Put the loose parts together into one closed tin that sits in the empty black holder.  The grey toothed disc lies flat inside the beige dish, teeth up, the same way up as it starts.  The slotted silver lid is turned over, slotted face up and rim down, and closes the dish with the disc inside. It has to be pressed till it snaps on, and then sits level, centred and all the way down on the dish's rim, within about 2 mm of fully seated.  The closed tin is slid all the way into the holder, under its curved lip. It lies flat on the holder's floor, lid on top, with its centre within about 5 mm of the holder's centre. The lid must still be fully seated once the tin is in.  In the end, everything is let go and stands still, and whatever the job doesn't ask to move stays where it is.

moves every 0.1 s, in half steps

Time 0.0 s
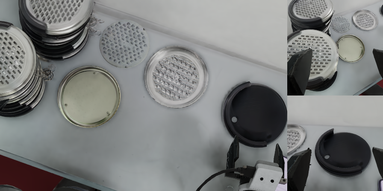C580 R562723265517531593598504480080e521712190 L437682288561559553568496427080e402678235

L529508501503506497494
L558514501506510492494
L582522497506516490500
L562526492499514496500e508518523
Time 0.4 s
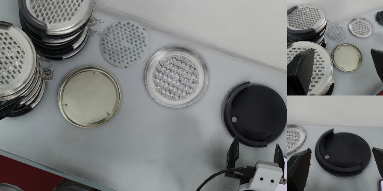C580 R562723265517531593598504480080e521712190 L445682290566552555566496425075e404683240

L565528489498516499493
L573522495505516495493
L590520495508518490500
L566518493504514493500e497498488
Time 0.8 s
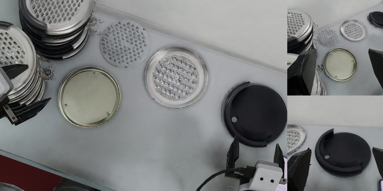C580 R562723265517531593598504480080e521712190 L458687289572550549559496419068e405686242

L568516492504514491493e496492491
L574514497508516490493
L591510499513520486500
L567512497509514494500
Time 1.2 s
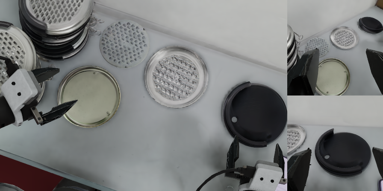C580 R562723265517531593598504480080e521712190 L470690289579543544551495414062e405687243

L563520502507510496494
L568524507507508494494
L581526508509510494500
L561522505505508497500
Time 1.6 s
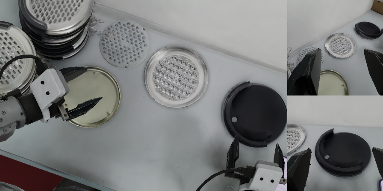C580 R562723265517531593598504480080e521712190 L481693290582539542547496412056e408688249

L551532513502498499495
L548542527501488502495
L555550537499484502500e537514554
L537560546494476508500e539520548
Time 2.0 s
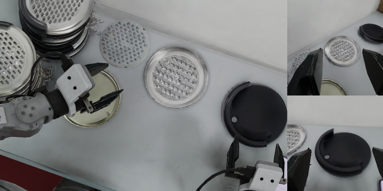C580 R562723265517531593598504480080e521712190 L489699294580538546551497414052e412690257

L516566554488466511500
L503544536492474510500
L497540536493474512500
L497540542493470512500
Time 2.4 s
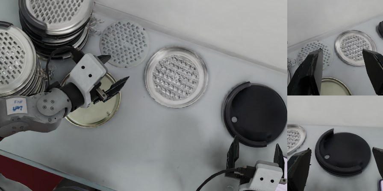C580 R562723265517531593598504480080e521712190 L490710303566547558568496427052e419695262

L498546556489462513500
L496552557488460516500
L494550557488460516500
L494548555489460513500
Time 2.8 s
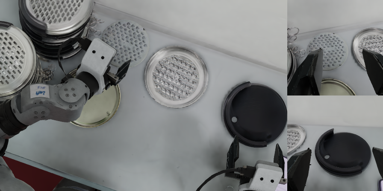C580 R562723265517531593598504480080e521712190 L490718312548557567583497444052e427700265

L495544553490458511495
L497538552494458510495
L502530547500456506490
L503524543502454506492
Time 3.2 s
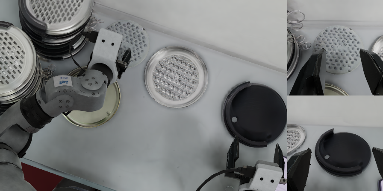C580 R562723265517531593598504480080e521712190 L489730319523566572595499470043e438704267

L507520535502454501487
L509514535504454501491
L510510530506458500487
L512504528508464500491
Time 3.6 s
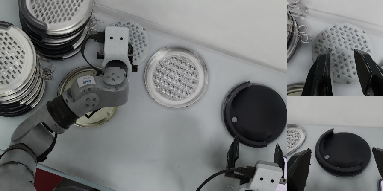C580 R562723265517531593598504480080e521712190 L489737323501568573600501497027e449707266

L509498527508470500495
L511488520510482499500
L513484519510488497491e532498498
L515482519510490497491
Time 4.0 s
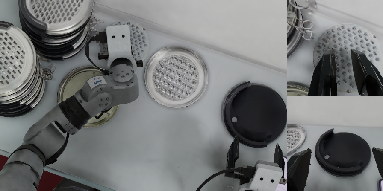C580 R562723265517531593598504480080e521712190 L488739325490568573599503510021e454708266

L516482521508486498495
L514482521510486497500
L515482519510486497500
L517482518510488497500
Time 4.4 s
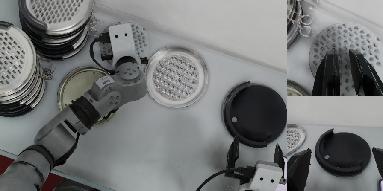C580 R562723265517531593598504480080e521712190 L489742326484568571598503519016e459707265

L519476518510494497500
L516472514510500497500
L518470514510504497500
L520468513509504496500
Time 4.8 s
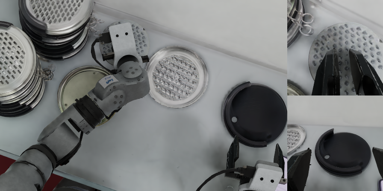C580 R562723265517531593598504480080e521712190 L488743326480568570597504524016e461707265

L520468513509504496500
L522468513509506496500
L517474508510504497500
L512482505506504498500
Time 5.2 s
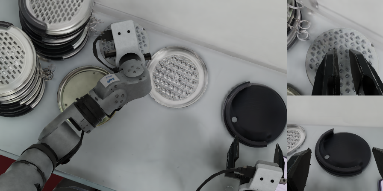C580 R562723265517531593598504480080e521712190 L490740327482566573597502522016e461706266

L507490504
L504496501
hold
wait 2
L497516497
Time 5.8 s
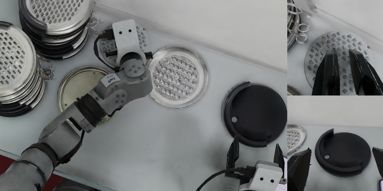C580 R562723265517531593598504480080e521712190 L491739328483565574598502522016e461706266

L497528495
L494534493
L493526496
L493522498
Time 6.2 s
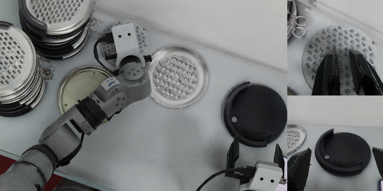C580 R562723265517531593598504480080e521712190 L491743327483565574598501522016e461707265

L495520497
L495522497
L495518497
L495518497
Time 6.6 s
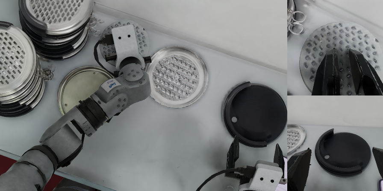C580 R562723265517531593598504480080e521712190 L490745327483566574598501522016e462707264

L497518497
L497520497
L495518497
L495512497499500502495
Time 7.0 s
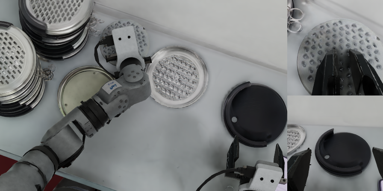C580 R562723265517531593598504480080e521712190 L491746327483565574598500522015e462707264

L495512495499500502495
L495512495497500503494
L495512495497500503495
L494512493497498503495
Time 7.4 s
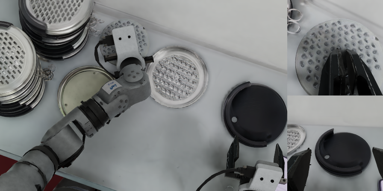C580 R562723265517531593598504480080e521712190 L491746328484564575598499522006e462707264

L496512493497500503495
L494510493
L497510495
L496510493
L497510495
L497510495497500503505
L497510495
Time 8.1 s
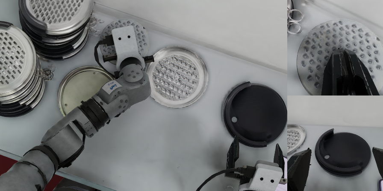C580 R562723265517531593598504480080e521712190 L491746328483564575598500522004e462707264

L497510495
L497510495
L495508495
L495508495
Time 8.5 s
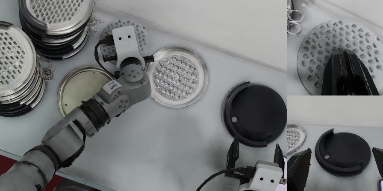C580 R562723265517531593598504480080e521712190 L491746328483564575598500522004e463707264

L495510495
L497510495
L497508495
L495508495
L495508495
L495508495
L497508495
R493502504494496485500 L499496498499500498500
R484504508488490470500 L501486502503500495500
R477504514485486458500 L509470502504502493500
R474502517486484456500 L512454505506502490500
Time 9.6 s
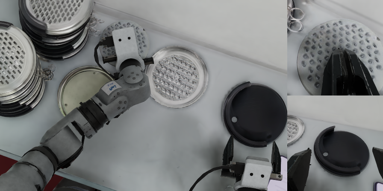C580 R559724267518535592598487486080e522711188 L491746327484565574598501521004e462708264

R473502515484484457494 L519436503508502490500
R473502515484484457494 L527422501511502487500
R475500515484484457494 L516420481512510489500
R475502515484484457500 L500422469514516490500
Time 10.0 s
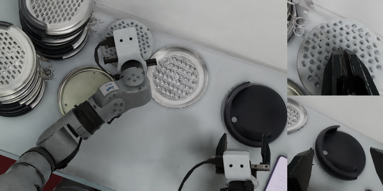C580 R555724269518539590592462498073e524710187 L492738324488564576598498517004e459709263

R474502513484484457500 L488440464511522495500
R475502515484482457500 L493460465508524498500e460520475
R477502514484482457495 L485476467504524501500e462516475
R477500516484482457495 L480480470503522503500
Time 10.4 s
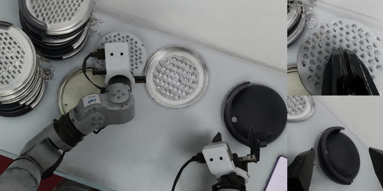C580 R551725271518544588579440513070e528709187 L488735315496564577600502503004e450713258

R477500514485482458495 L479476475504524501500
R477500514485482458500 L482482472501526498500
R477500514485482458500 L486484469501526496500
R479500514485480458500 L488484470503526495500e455502477
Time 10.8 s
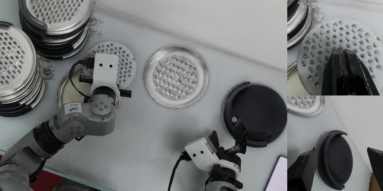C580 R546725274519547586561425528066e532708188 L483736309505565575599505488004e440713255

R480500511486482462495 L477492461500530494500e439498466
R484500510487484466495 L468496459501530496500
R488498509491488473500 L466494464503528495500
R496496507493492481500 L488488476504520491500
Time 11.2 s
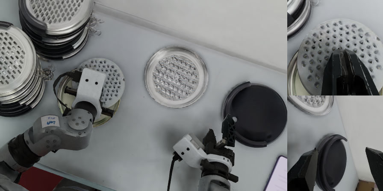C580 R543726275519551584543419539062e535707191 L476739300517569571595506471004e429712248

R497496505493494483500 L488488485506514490500
R497496505496494485500 L487488491508508490500
R497496505498494484500 L482490494508506492500
R500494506498496486500 L488486501508504492500
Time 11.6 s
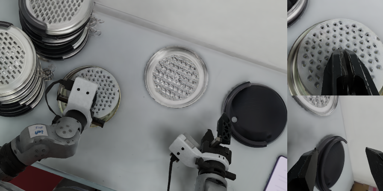C580 R542726276519552583536417544062e536707192 L474742296524569568593503464004e423709244

R502494506497498488500 L491484504508504492500
R503496505497498490500 L491484504508502492500
R503496503498498492500 L491486504509502494500
R503496505500498492500 L493484506509502494500
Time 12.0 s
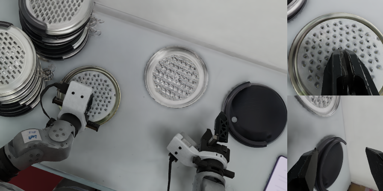C580 R541726276519553583532417546062e537707193 L472743294527569567592501462004e420707242

R503494505500498492500 L493484506509502494500
R503494505499498490500 L493484506509502494500
R505494503500500492500 L496482509509500496500
R507494502 L499480513509500496500
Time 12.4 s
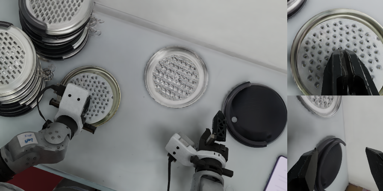C580 R540726276519553582528417547062e537707194 L470743293528568567592501460004e418706240

R507494502 L501480512507498496500
R507494504 L501482512507498496500
R505496503 L501482512507498496500
R504498501 L503482512507500494500
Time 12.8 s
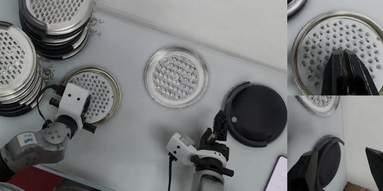C580 R541726277521553582527416547062e538707194 L470742294529567568592501461004e418706240

L503484510505500497500
L500490506
hold
hold
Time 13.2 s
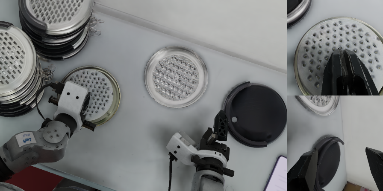C580 R541726277521552583527416547062e538707194 L471741295529566569592500461004e418706241

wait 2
L502502501
L503504505
L503514503
L500524500
L500528500
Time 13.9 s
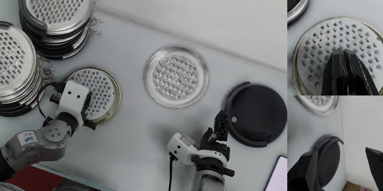C580 R541725277521552583527416547062e538707194 L471742296530566569592500460004e418706241

L498528501
L499522498
L497514497
L508508481
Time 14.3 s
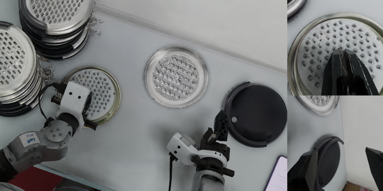C580 R541726277521552583527416547062e538707194 L471745296530566569592500460004e419707240

L517506469
L526504458
L528502456
L527502454
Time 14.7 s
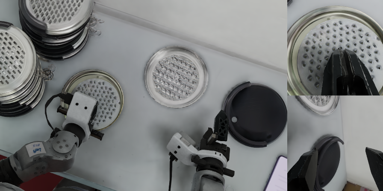C580 R541726277521552583527416547062e538707194 L475745289529566569592500461004e421709237

L528502456
L520502468
L519502470
L516502473
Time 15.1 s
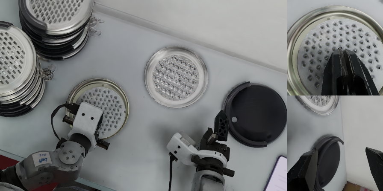C580 R541726277521552582527416547062e538707194 L478745285529566570592501461004e422710235

L517502471
L514500476
L511500480
L509502487
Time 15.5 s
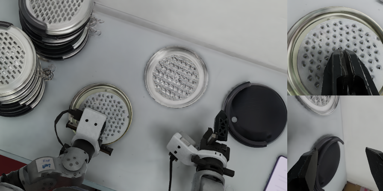C580 R541726277521552582527416547062e538707194 L479745282529565570592501461004e423711233

L506502490
L503502495
L500500500
hold
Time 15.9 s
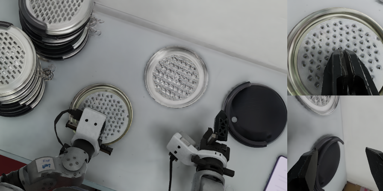C580 R541726277521552582527416547062e538707194 L479745283529565570592502461004e423711233

L498500501
L501500502
L501500502498500499514
L503502497498500499509
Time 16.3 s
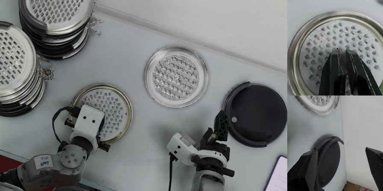C580 R541726277521552582527416547062e538707194 L478745284528565571592502462010e423710234

L503502495498502499505
L504502493
L504502493
L504504493
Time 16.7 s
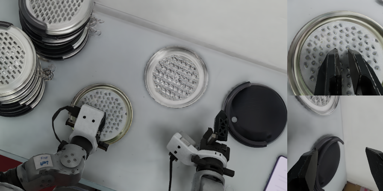C580 R541726277521552582527416547062e538707194 L478745284529565571592501461013e423710234

L504504493
L504504493
L501502496
hold
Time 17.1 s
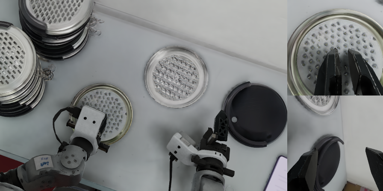C580 R541726277521552582527416547062e538707194 L479745283529565570592501461013e423710234

hold
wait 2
R491502506495492487495 L504476507505500497500
R484504510489484474495 L510454516510498491500
R478504512484476463495 L509438518512498491500
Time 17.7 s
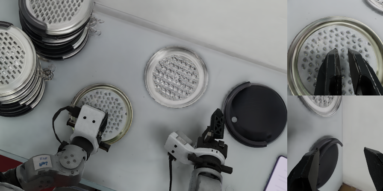C580 R540726278521553582520416550058e539706195 L480742284531563571592499460013e423710234

R476506510482476461500 L505436517511498493500
R474506513482474461500 L496456499499500502500
R476506512482476461500 L490478484488502511500
R478506512482474461495 L473498468490520511506
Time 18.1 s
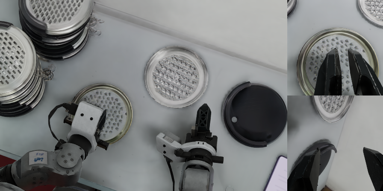C580 R535727280521558579490421561055e542705201 L479734284531564570592499460014e421709236

R476504512482474463495 L463506460497536505506
R476504512482474463495 L452506461503544497511
R476504512484474463500 L458494476510544491507
R480504511484472461500 L455488485514544490511
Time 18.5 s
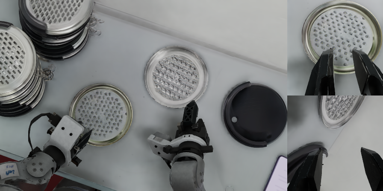C580 R531727282521561576467431564049e544703206 L470738275544568559581498441025e408695232

R480504511482472463500 L447492493514544492507
R478504512482472463495 L436494500514546492511
R478502512482472463495 L429496506514548492507
R478502512482472463494 L422498508515548494511
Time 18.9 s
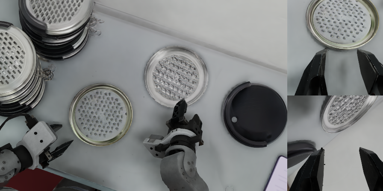C580 R527728284521565573440450562044e546701213 L458738271564562544559496420039e402678229

R479502514483472465500 L417502507514548496507
R486504510488482478500 L437502506510532499500
R486504508488480478500 L464502505507514502500
R482504511485478475500 L485500504503504503500
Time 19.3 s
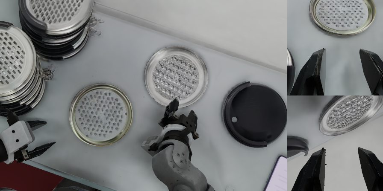C580 R524728286522568570425465556042e547698219 L451738271573558535545498411044e402676229

R477502516484472469500 L489502505
R477506514481470468500 L489504505
R480506511481470468493 L489504505
R481506513481470468493 L491504504
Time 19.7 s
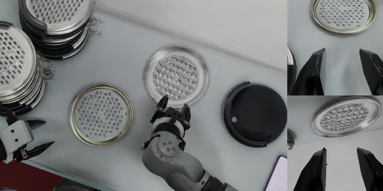C580 R520729288522570568411486543038e546694227 L450738272573559535545499411044e402675229

R481508513482470470494 L492502502
R479508514482468470500 L496502501
R481510513482468470500
R481508513482468470500
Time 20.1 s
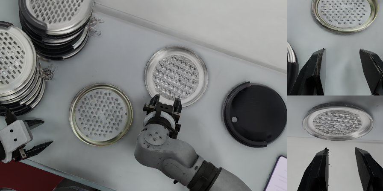C580 R516730290522573564403507525034e544690234 L449738272572560536545499411044e402675229

R481510515482468470495
R479510516482468472495
R481512515480468472495
R483512515480468472500
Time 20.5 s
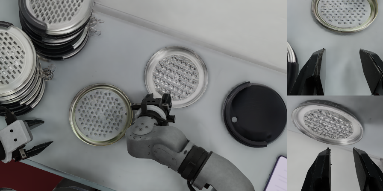C580 R511733292521577560403524503028e540686241 L449738272572560536545499411044e402675229

R484512517482468472500
R484512517482468472500
R486512516483470474495
R490510515486474479495
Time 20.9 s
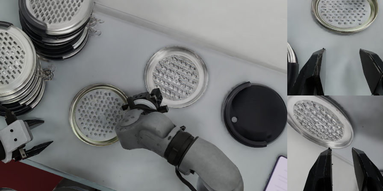C580 R507736294521580556410538480025e534682246 L449738272572560536545499411044e402675229

R493508514489480482500
R499500513495488489500
R498496515497490488500
R498496515497488488500
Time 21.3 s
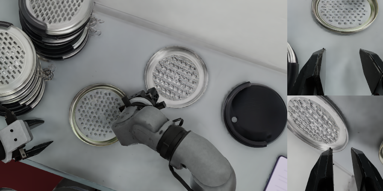C580 R506738294521582553414541470023e530681248 L449738272572559536545499411044e402675229

R496496518496486486500
R498498517496486486500
R498498515497488490500
R502494514500494494500
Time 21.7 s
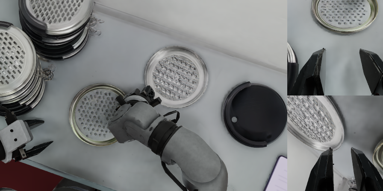C580 R504739295520583551420545459023e527679250 L449738272572560536545499411044e402675229

R504490514
R504488514505502497500
R502488514505502497500
R504488514
